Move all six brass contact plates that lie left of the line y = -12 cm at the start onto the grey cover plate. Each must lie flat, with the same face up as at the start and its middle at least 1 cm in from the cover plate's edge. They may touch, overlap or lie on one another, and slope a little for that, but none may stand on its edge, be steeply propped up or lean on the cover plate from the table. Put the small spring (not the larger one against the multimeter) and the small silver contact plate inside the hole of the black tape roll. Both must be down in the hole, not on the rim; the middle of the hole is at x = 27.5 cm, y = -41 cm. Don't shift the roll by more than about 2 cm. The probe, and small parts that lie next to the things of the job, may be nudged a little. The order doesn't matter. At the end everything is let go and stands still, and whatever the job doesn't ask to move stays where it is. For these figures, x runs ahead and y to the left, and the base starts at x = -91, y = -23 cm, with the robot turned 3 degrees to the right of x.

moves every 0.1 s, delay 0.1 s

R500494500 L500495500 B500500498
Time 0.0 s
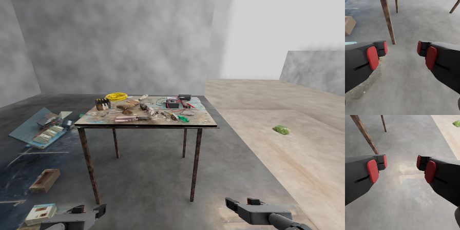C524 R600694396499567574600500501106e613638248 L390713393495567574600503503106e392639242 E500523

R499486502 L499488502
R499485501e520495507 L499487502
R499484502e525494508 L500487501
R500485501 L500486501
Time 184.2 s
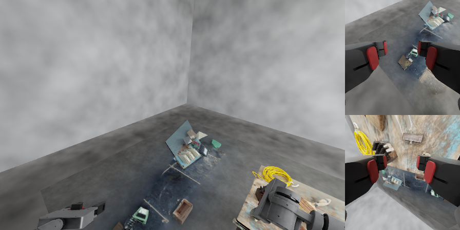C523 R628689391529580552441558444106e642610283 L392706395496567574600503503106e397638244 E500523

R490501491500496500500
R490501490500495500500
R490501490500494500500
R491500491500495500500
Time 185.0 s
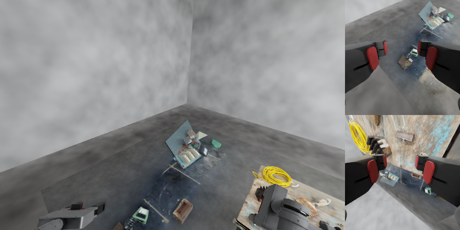C523 R622690385523580555447558439106e645611277 L392706395496567574600503503106e397638244 E500523

R496501493
R496501493
R496500494
R496501495
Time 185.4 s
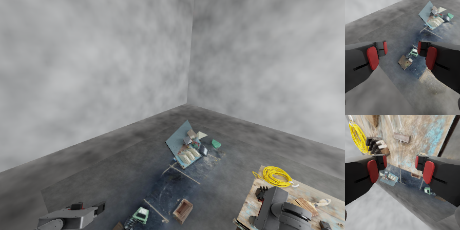C523 R620690382523580555447558439106e645612276 L392706395496567574600503503106e397638244 E500523

R496500495
R497500495
R497501496
R498501497
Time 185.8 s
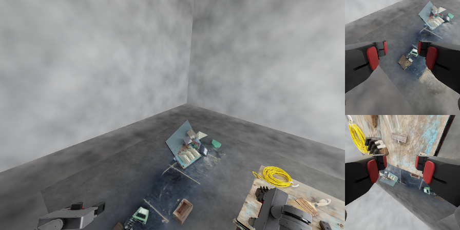C523 R619690380523580555447558439106e645613276 L392706395496567574600503503106e397638244 E500523

R498500497
R497500496
R497501496
R498501497
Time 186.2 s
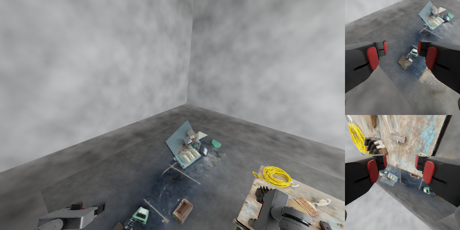C523 R618690379524580555447558439106e644613275 L392706395496567574600503503106e397638244 E500523

R498500496
R498500496
R497501496
R497501496
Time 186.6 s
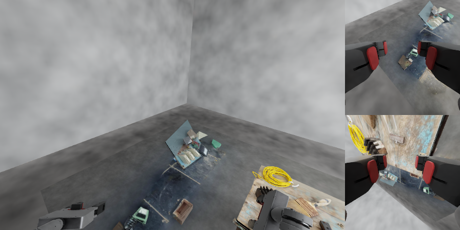C523 R617690378524580555447558439106e644613275 L392706395496567574600503503106e397638244 E500523

R498500497
R499501498
hold
hold
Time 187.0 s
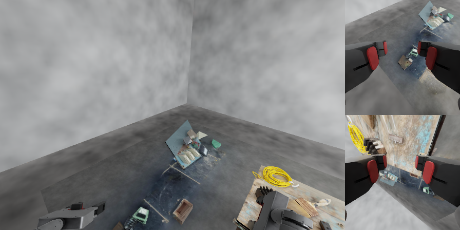C523 R617690377523580555447558439106e644614275 L392706395496567574600503503106e397638244 E500523

hold
R497500497
R495500495
R497498497
R499495499
R500493500
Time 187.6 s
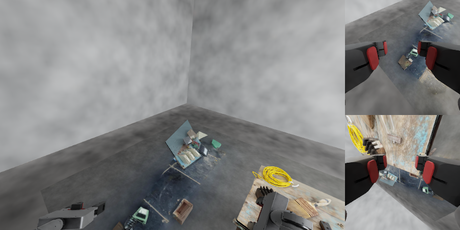C523 R616689375523580555447558438106e643614275 L392706395496567574600503503106e397638244 E500523

R500491500
R495494497500502498500
R490497494500503495500
R488497492500503494500
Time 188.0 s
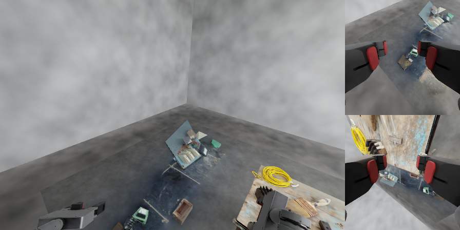C523 R614687374526580554447559439106e640615277 L392706395496567574600503503106e397638244 E500523

R488497492501504495500
R489497493501504495500
R491497494500503496500
R494498497
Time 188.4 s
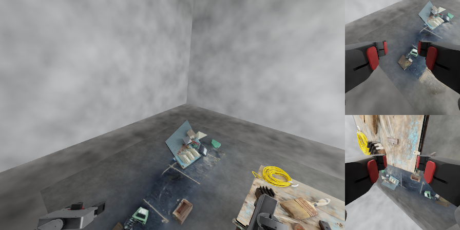C523 R608686370535577553449563442106e629618282 L392706395496567574600503503106e397638244 E500523

R496499498501501498500e490505499
R500504497e492506496
R502510497501501498500
R504513497501502498500
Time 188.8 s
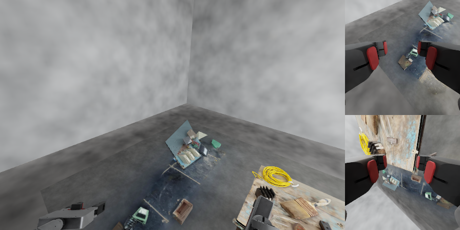C523 R608687369538576553449565443106e625619282 L392706395496567574600503503106e397638244 E500523

R504512497501502498500
R502510497500501498500
R502509497500501498500
R502508498
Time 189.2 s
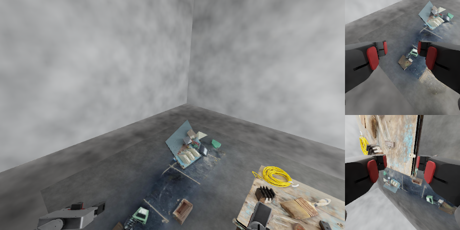C523 R610692367542574552450567445106e624621280 L392706395496567574600503503106e397638244 E500523

R502507499501500499500
R502506499501501498500
R502506498
R501503499
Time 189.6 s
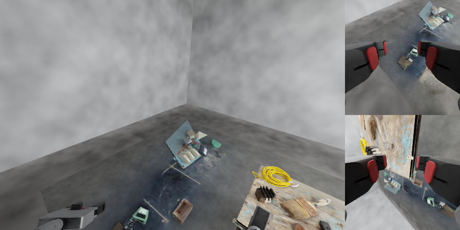C523 R611696366544573553451568446106e623622279 L392706395496567574600503503106e397638244 E500523

R501503500
R501504499
R501504499500500499500
R501503499
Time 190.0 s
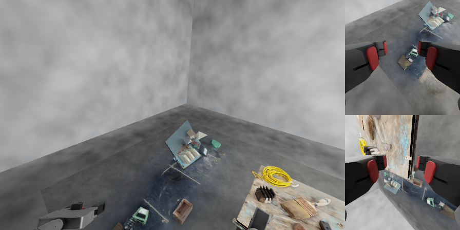C523 R611697366544573553451569446106e623622278 L392706395496567574600503503106e397638244 E500523

R501503500501501499500
R501503500
R500503499
R501503499
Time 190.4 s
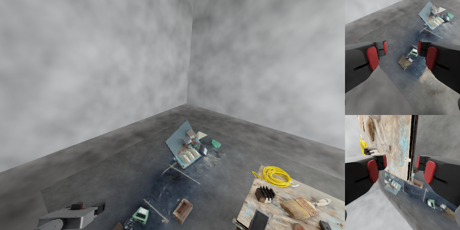C523 R611699366545572553451570447106e622623278 L392706395496567574600503503106e397638244 E500523

R501503500500501499500
R501503500
R500503500
R501503499
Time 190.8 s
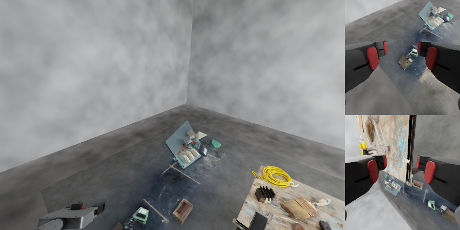C523 R612700365547572552451570448106e621623278 L392706395496567574600503503106e397638244 E500523

R501503499501500499500
R501503500
hold
hold
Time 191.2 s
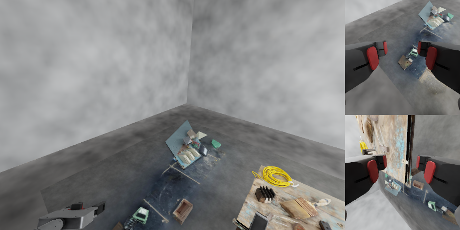C523 R612702365547571553452571448106e621624277 L392706395496567574600503503106e397638244 E500523

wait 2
R500499500500500500460
R500499501500500500460
R500499501500500500460
R500500500500500500460
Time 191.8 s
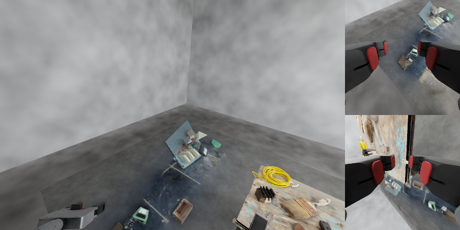C523 R612702364547571552452570448038e621624277 L392706395496567574600503503106e397638244 E500523

R500500500500500499494
R500499500500500500487
hold
hold
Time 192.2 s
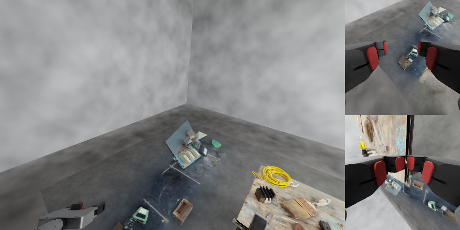C523 R612702365547571553452571448002e621624277 L392706395496567574600503503106e397638244 E500523

hold
hold
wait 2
R500494500
R500488499
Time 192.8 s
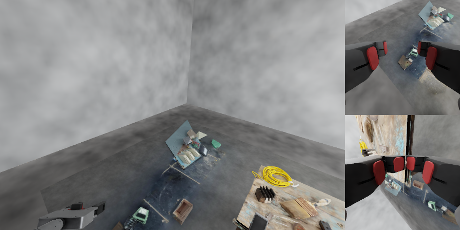C523 R612701365547571552452571448002e621624277 L392706395496567574600503503106e397638244 E500523

R499486499
R499488499
R500488500
R500487501
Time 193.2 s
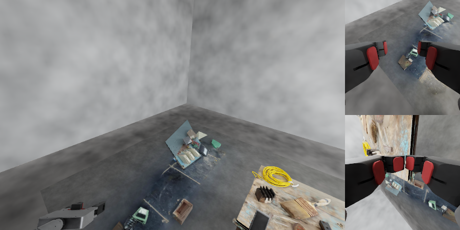C523 R612696364547571553452571448002e621623278 L392706395496567574600503503106e397638244 E500523

R500486501
R501486500
R501486500
R500489501
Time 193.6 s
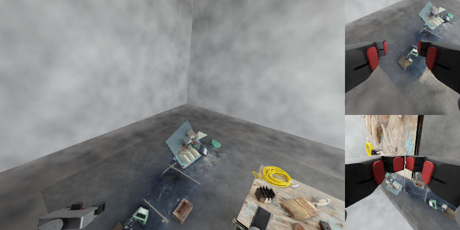C523 R612690365547571553452571448002e621622280 L392706395496567574600503503106e397638244 E500523

R500495501
hold
hold
hold
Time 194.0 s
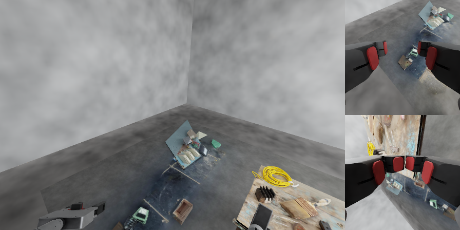C523 R612688365547571553452571448002e621622280 L392706395496567574600503503106e397638244 E500523

R502500500e499500500
R506500501499501500500e501500499
R512499502498502500500e502500499
R519498503498503500500e506500497
R526498503498504501500e509501495
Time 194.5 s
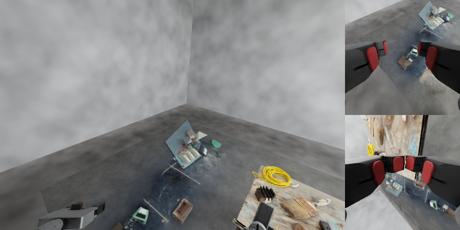C523 R616687366548572551451570448002e622622280 L392706395496567574600503503106e397638244 E500523

R533498503497504502500e511501493
R539498501496505502500e512501492
R545498500496506502500e513501492
R550498498496506502500e514501490
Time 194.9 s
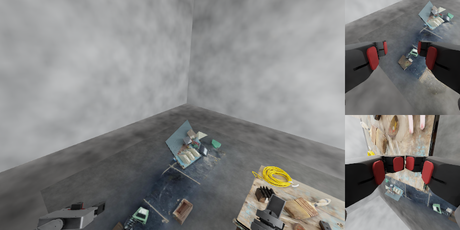C523 R631687367550575543446566448002e626622277 L392706395496567574600503503106e397638244 E500523

R555498495496506502500e515501488
R560498491496506503500e515502487
R563499487496506503500e515502485
R566499482496507503500e515501486
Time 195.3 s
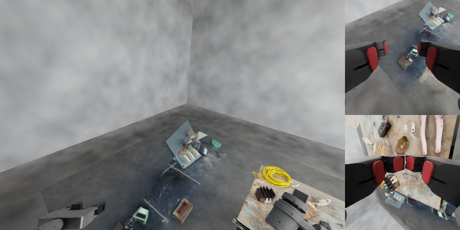C523 R659686363550580533438560449002e633623271 L392706395496567574600503503106e397638244 E500523

R567500478496507504500e514501485
R568501473497507504500e514501483
R567502468498506504500e514502482
R566502464498506504500e512502482
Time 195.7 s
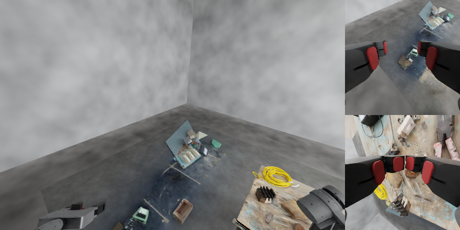C523 R688687352548585524430553452002e639623265 L392706395496567574600503503106e397638244 E500523

R563502460498506504500e511501484
R560503457499506504500e511501484
R557504455499505504500e509501484
R552504453500505504500e508501485
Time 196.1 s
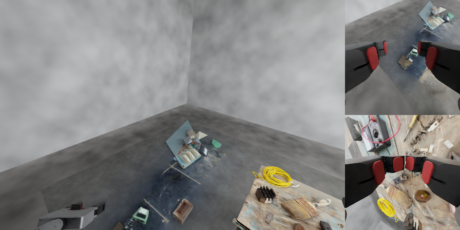C523 R714688334544588518423547457002e644624257 L392706395496567574600503503106e397638244 E500523

R547504453500505503500e507501485
R542505454500504503500e506501486
R537505456501504503500e505501487
R532505459501503502500e504501488
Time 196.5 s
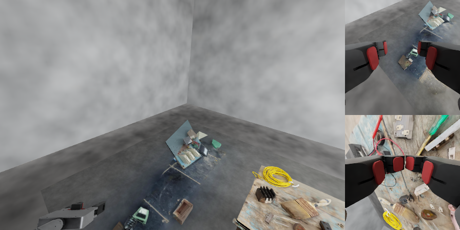C523 R731690316541590515419544462002e647624252 L392706395496567574600503503106e397638244 E500523

R526504462501503502500e503501489
R522504466501503502500e502501491
R518504472e501501492
R513503478501501500500e500501493
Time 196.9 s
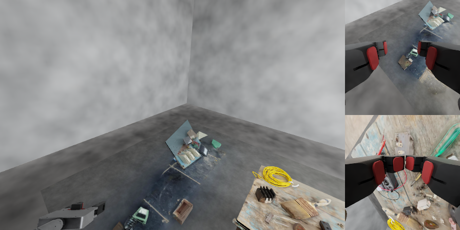C523 R742693299539591515416542465002e648625248 L392706395496567574600503503106e397638244 E500523

R509502484501501500500e500501495
R505501491e501500498
R502500497e501500500
hold
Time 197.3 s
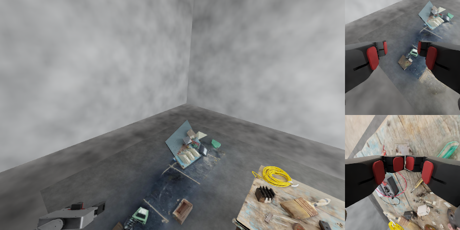C523 R744693294539591515416542466002e648625246 L392706395496567574600503503106e397638244 E500523

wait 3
R500502500
R500503500
R501504500
R501504500
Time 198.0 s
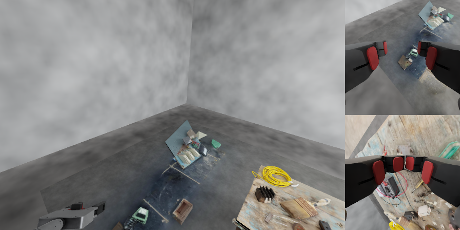C523 R745694295540590515416543467002e648625246 L392706395496567574600503503106e397638244 E500523

R500504500
R500504500
R500504500
R500504500
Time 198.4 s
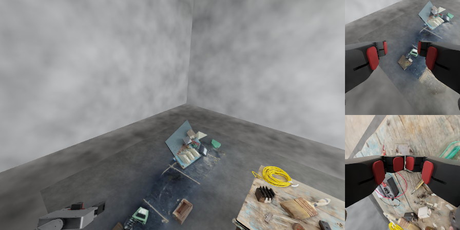C523 R745695295540590515416543467002e648625246 L392706395496567574600503503106e397638244 E500523

R500504500
R500503500
R501503500
R501504500
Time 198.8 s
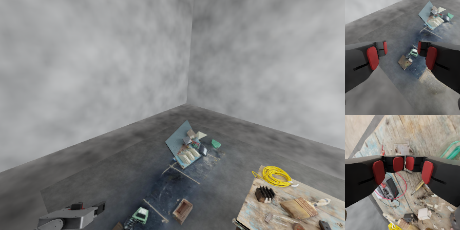C523 R746697295540591515416543467002e647626246 L392706395496567574600503503106e397638244 E500523

R500503500
hold
hold
hold
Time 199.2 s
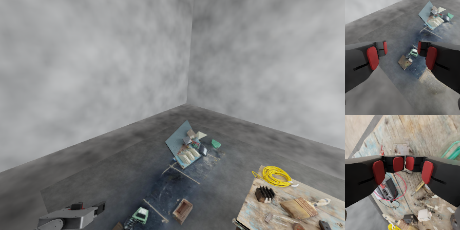C523 R746698295540591515416542467002e648625246 L392706395496567574600503503106e397638244 E500523

hold
R498494499499501504540
R496489499498500508540
R497486499497500509540
R496486498497500509540
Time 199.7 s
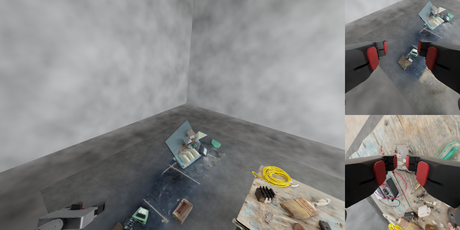C523 R744695294530595512412533466065e653620250 L392706395496567574600503503106e397638244 E500523

R499485500498500504540
R500486500500500501524
R499487500500500500507
R500487500
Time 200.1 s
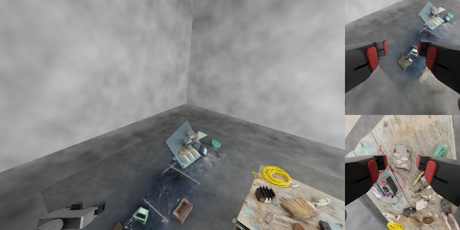C523 R743690294527596511411529465106e659615253 L392706395496567574600503503106e397638244 E500523

R499487500
R496487499501500498500
R495487498
R495489497501500498500
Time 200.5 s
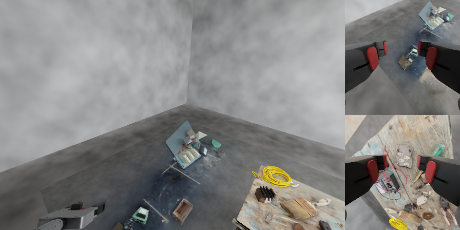C523 R743684294529595512412531465106e659615253 L392706395496567574600503503106e397638244 E500523

R495488498501500497500
R493489497501500497500
R492489497501500497500
R492489497501500496500
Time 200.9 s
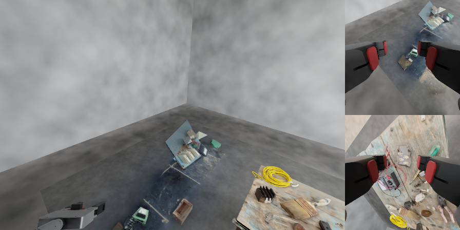C523 R740679293533594513413535465106e656617251 L392706395496567574600503503106e397638244 E500523

R493490497501500497500
R496495498
hold
hold
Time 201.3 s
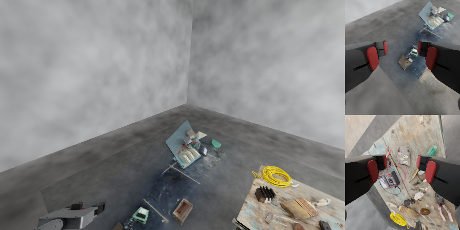C523 R738675292536592514414538466106e654620250 L392706395496567574600503503106e397638244 E500523

hold
R502498504501500498500e498501498
R506490516501498494500e499501495
R508481533502496491500e501499493
R503476552503493489500e502498491
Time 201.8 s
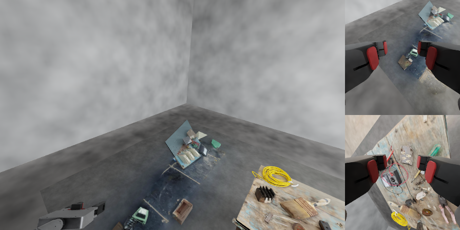C523 R740671299543589517418546465106e654620248 L392706395496567574600503503106e397638244 E500523

R490478569505489488500e501499489
R469485582506485489500e500500487
R444496588507483493500e500499487
R420511583507481499500e500499488
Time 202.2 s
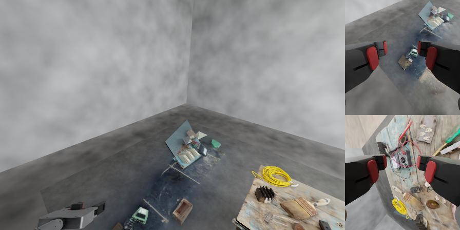C523 R728664333551579534435561455106e654619244 L392706395496567574600503503106e397638244 E500523

R402523570506481503500e499499489
R395530553504483506500e498500490
R400532535502485508500e498500492
R418528519501489508500e498500492
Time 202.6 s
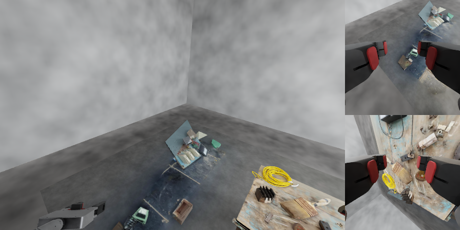C523 R685676357533580551443560443106e654619240 L392706395496567574600503503106e397638244 E500523

R450517507501493505500e499500494
R482506501500497502500e499500496
R498501500
hold
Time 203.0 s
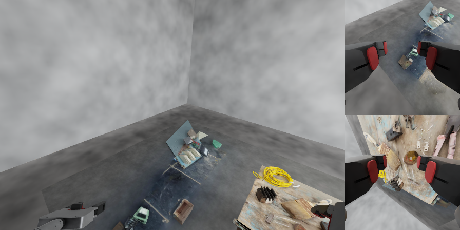C523 R672680359526581553443557440106e654619238 L392706395496567574600503503106e397638244 E500523

hold
hold
R503505498
R506509496
R507511495
